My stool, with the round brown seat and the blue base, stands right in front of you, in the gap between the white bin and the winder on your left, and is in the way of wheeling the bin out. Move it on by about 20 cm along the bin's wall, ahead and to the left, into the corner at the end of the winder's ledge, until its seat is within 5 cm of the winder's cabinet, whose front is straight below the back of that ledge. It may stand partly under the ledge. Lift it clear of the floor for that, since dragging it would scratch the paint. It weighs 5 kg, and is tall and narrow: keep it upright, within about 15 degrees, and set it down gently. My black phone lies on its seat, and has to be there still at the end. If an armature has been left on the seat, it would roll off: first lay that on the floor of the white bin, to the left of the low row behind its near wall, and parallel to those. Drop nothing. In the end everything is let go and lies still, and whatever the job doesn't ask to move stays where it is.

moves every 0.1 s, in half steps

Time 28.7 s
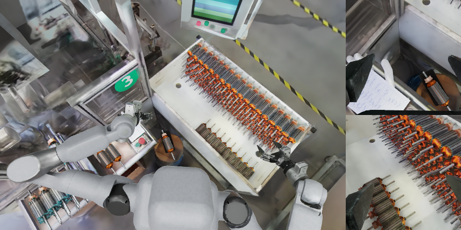C570 R624753301477559577595499530089e608714158 L459750347511582557598499482089e370680261

L513514511506494513500
L525528523509486527500
L532540513514492533500
L527540511518498532500
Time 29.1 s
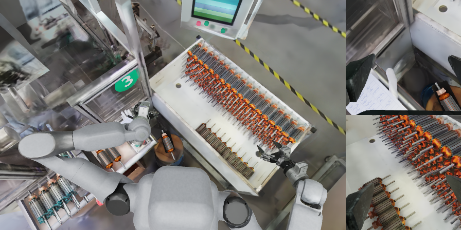C570 R624753301477559577595499530089e608714158 L463754352493576565598518490089e385667282

L521540504519506530500
L513536507523510528500e597460578
L501532506523516522500e579462554
L491526509523522522500
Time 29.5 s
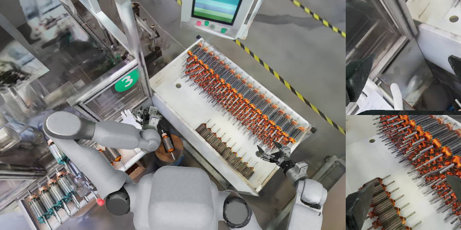C570 R624753301477559577595499530089e608714158 L466759355488560579592537487089e401660297

L485522508518524518500
L482526504514526519500e517488506
L476522503510530517500e498476482
L470516499508534515500
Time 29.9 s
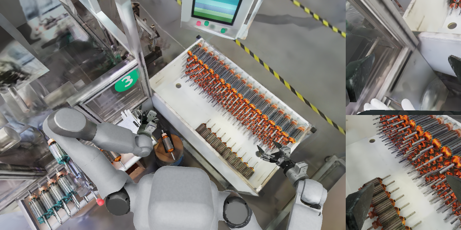C570 R624753301477559577595499530089e608714158 L465762357498550586584548474089e404658297

L461508492502532514500
L456508485496530517500
L456496481496530515500
L451492475491526513500
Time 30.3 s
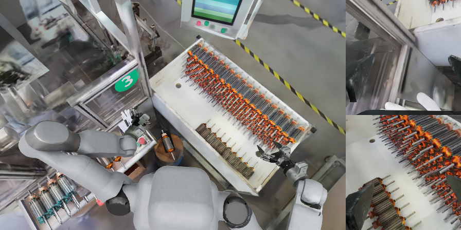C570 R624753301477559577595499530089e608714158 L459763353517553583568555451089e395649279

L444484468489522511500
L444476466489522509500
L443470462487516508500
L439464463487512508500
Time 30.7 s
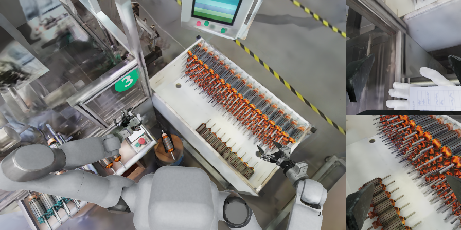C570 R624753301477559577595499530089e608714158 L451760345526561575557553437089e396636258

L452466469491510507500
L443456460491508505500
L437444443486508504500
L425430442488504501500
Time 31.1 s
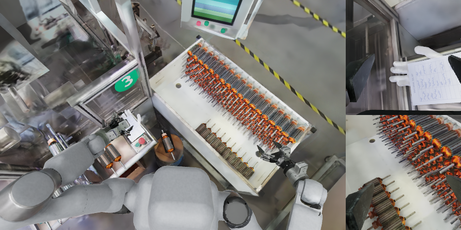C570 R624753301477559577595499530089e608714158 L440751333531570564549546426089e410623234

L427426442488500499500
L429422442492496497500
L431418443495494494500e555506383
L433420443497490492500e541522383
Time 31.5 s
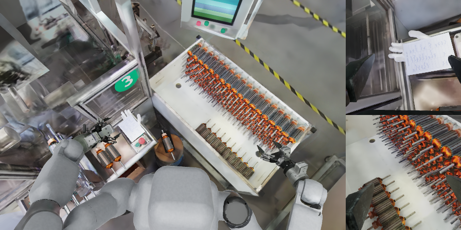C570 R624753301477559577595499530089e608714158 L429739321533574558551538423089e423620214

L433416445499488490500
L431418443501486488500
L429418444503484490500e530540408
L427422444503482490500e522548409
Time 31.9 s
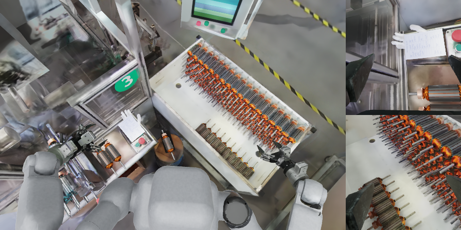C570 R624753301477559577595499530089e608714158 L415721307534572560561531428089e432627193

L427422444505480487500
L421426443503478490500
L417432439503476490500
L426446448503478492500e506540449
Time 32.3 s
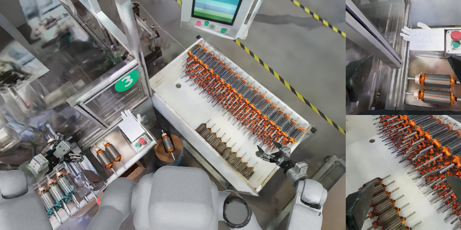C570 R624753301477559577595499530089e608714158 L401708295531569565574526438089e437633183

L437458455502480496500e499542452
L447460462502484496500
L463474474502490498500
L459478472500488498500e498522478
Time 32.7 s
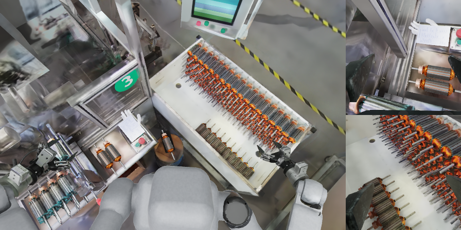C570 R624753301477559577595499530089e608714158 L392702288526568568580524445089e438638177

L454476463496484496500e497524476
L443466460498482498500
L461478472500488500500
L458484468496486500500
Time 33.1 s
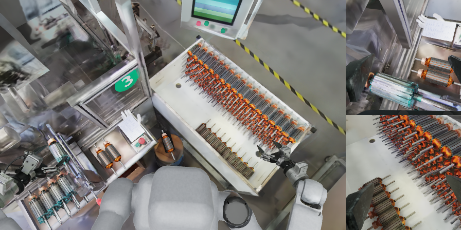C570 R624753301477559577595499530089e608714158 L383697281520570569586521453089e438640174

L451486459492482499500e499514488
L438480453492478499500e496516486
L463482472498488498500
L462490468494486501500
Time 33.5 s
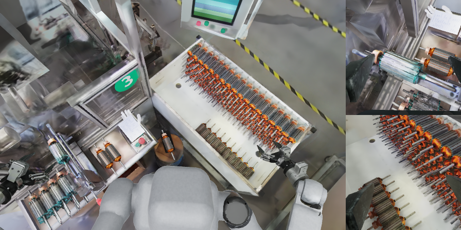C570 R624753301477559577595499530089e608714158 L374695274513573567591518463089e438642173

L455498457488482499500
L450496453488480499500e500498502
L464496466492486499500e493508495
L475498475494490501500
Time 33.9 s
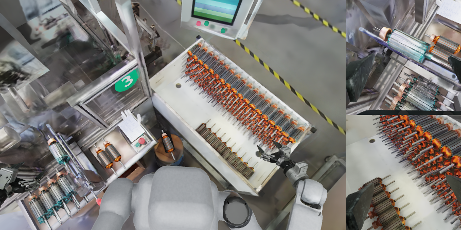C570 R624753301477559577595499530089e608714158 L366695266506578563595515472089e438641173

L477502474492490501500
L479504474492490499500
L483504478492492499500e494504499
L488504481494494499500e493508495
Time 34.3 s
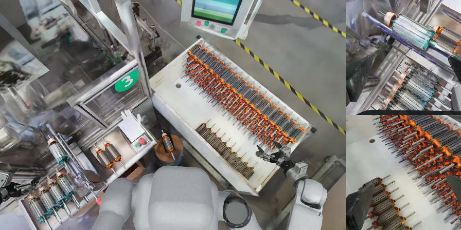C570 R624753301477559577595499530089e608714158 L363696262503581559596514477089e439640174

L491500489498496500500
L491500489
L491500489496496498500
L491500489
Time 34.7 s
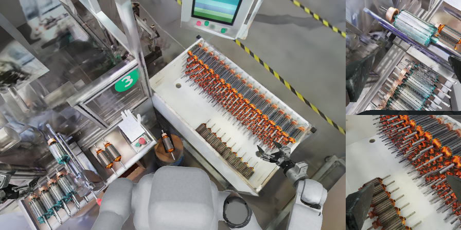C570 R624753301477559577595499530089e608714158 L361696260502582557597513479089e438641174

L493502489496496500500e495506494
L493504489e495510493
hold
hold
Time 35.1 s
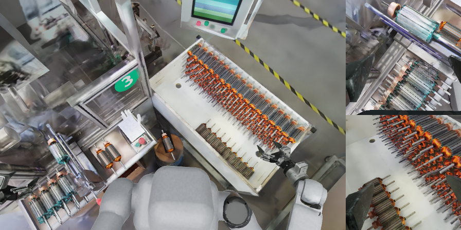C570 R624753301477559577595499530089e608714158 L360696258501583556597513480089e438641174

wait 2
L489512473492492497500
L480524448483484494500
L477526442481482494500
L485528441485482492500
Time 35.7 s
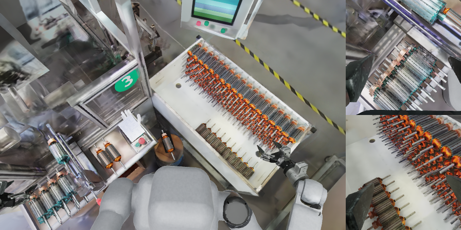C570 R624753301477559577595499530089e608714158 L356701249499588547599507488089e438639176

L493534438485482490500
L497540434485482490500
L499524460491490495500
L508526461493490493500
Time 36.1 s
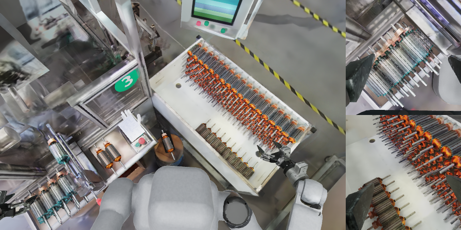C570 R624753301477559577595499530089e608714158 L356707238500592540600501498089e439637177

L514536450491486489500e512486513
L518546442490484485500e512482517
L512530462493490491500
L518530466495492491500
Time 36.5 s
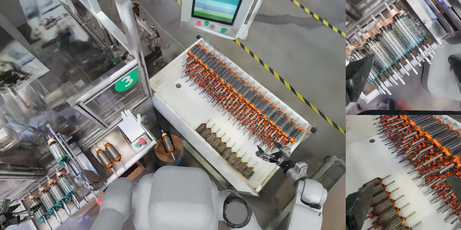C570 R624753301477559577595499530089e608714158 L358714229504593535600493506089e441635179

L527538457497488488500
L533546450496486484500e513490511
L522530467499490490500e508482519
L525532469499490490500
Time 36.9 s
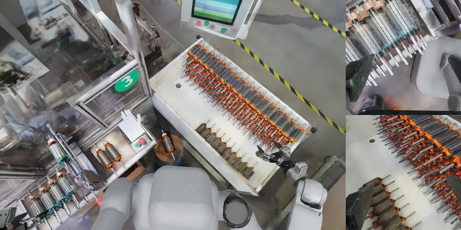C570 R624753301477559577595499530089e608714158 L363721222509593535598485514089e443634180

L534540464499488488500
L542550459500486484500
L527532475501490490500e502482520
L532532478503490490500e501476528
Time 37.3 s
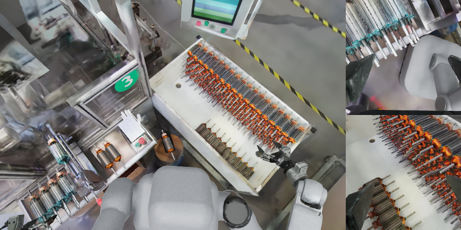C570 R624753301477559577595499530089e608714158 L369729215514592537595477521089e444634180

L541540471500488486500
L551550468504486483500
L532532482503492490500
L535534488505490489500e489480525
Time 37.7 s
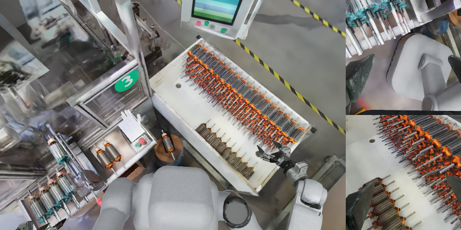C570 R624753301477559577595499530089e608714158 L377736211519589540591468527089e445634180

L545542487507488487500e483476532
L560552475506486481500
L537532488505490489500
L538532498507492489500e478490517
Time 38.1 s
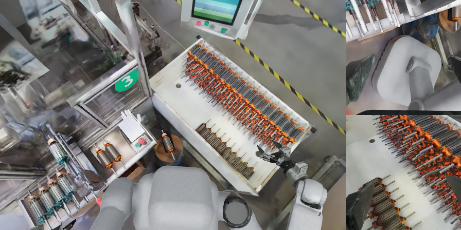C570 R624753301477559577595499530089e608714158 L385744208524585546585459532089e442632182

L546542499511490487500e468488522
L559552491510486481500
L538532496505490489500
L537532506509490489500e471498511
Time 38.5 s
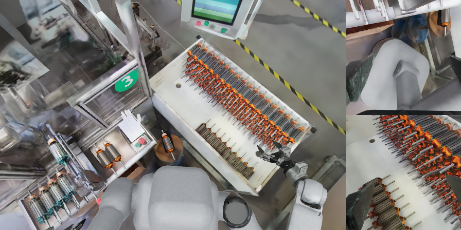C570 R624753301477559577595499530089e608714158 L394752208528580554579449535089e438632183

L547540509513488487500e459502511
L561552505512486483500
L539532506507490489500
L536532514509492489500e466512498
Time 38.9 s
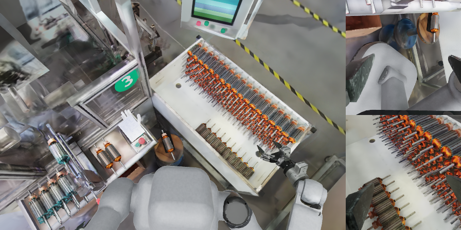C570 R624753301477559577595499530089e608714158 L402759210530573562571440536089e432635182

L542540517513490487500e455522493
L557548520514488482500
L536532514511490491500
L533532520511492491500
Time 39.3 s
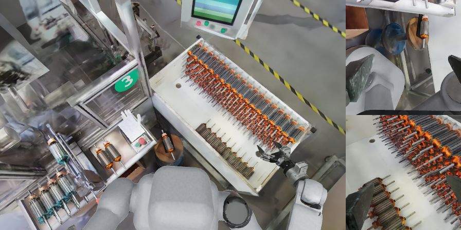C570 R624753301477559577595499530089e608714158 L411767213532565569563431535089e426640178

L539540526513490487500e464538480
L550548533516488484500e457552475
L534532518509492489500
L531532523509494491500
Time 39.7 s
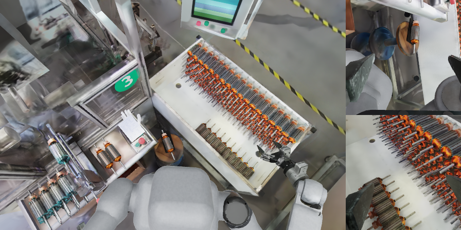C570 R624753301477559577595499530089e608714158 L418774217532556576555423533089e421649173

L534540530513492488500
L544548537517490486500
L527532523509494491500
L525532523507496491500e484548480
